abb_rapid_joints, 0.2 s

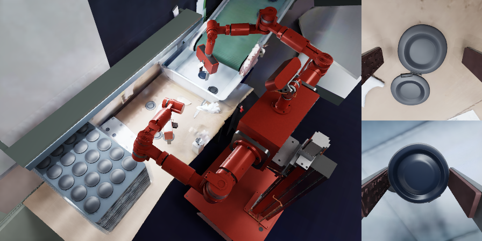R joints 4 84 -10 -46 98 82 -31, 518 -217 124, 7 2 -100, 94 -34 6, 65. L joints -7 82 25 -83 -100 67 61, 430 191 27, 0 0 -100, -74 67 0, 94. Camera -89 661 1281, 36 -40 -85, -74 -67 0
T_ROB_R: MoveAbsJ [3.6,84.4,-10.0,-45.9,97.8,81.7,-30.6], vmax, fine, tool0;
T_ROB_R: g_MoveTo 64.5;
T_ROB_L: MoveAbsJ [-6.7,81.9,24.9,-83.3,-100.1,67.3,60.7], vmax, fine, tool0;
T_ROB_L: g_MoveTo 94.0;

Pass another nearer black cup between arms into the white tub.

T_ROB_R: g_MoveTo 54.1;
T_ROB_L: MoveAbsJ [-6.5,81.9,25.1,-83.2,-100.0,67.1,60.7], vmax, fine, tool0;
T_ROB_L: g_MoveTo 82.0;
